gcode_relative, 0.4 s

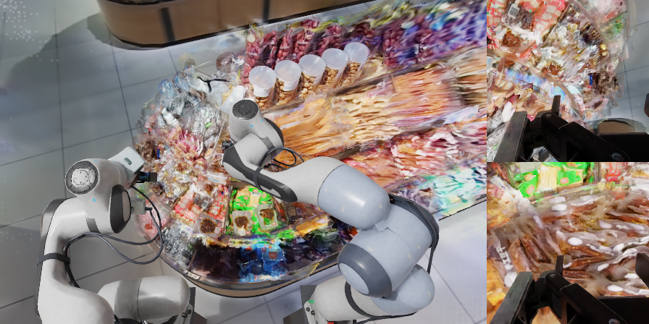R 480 20 1221, 20 2 -98, 12 99 5, 76. L 353 361 1298, 49 1 -87, 0 100 1, 88. Camera -111 35 2120, 53 -2 -85, -2 -100 1

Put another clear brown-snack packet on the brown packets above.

T1 G91 G1 X-56.5 Y0.1 Z0.0 A1.6 B1.3 C2.3 S76.4
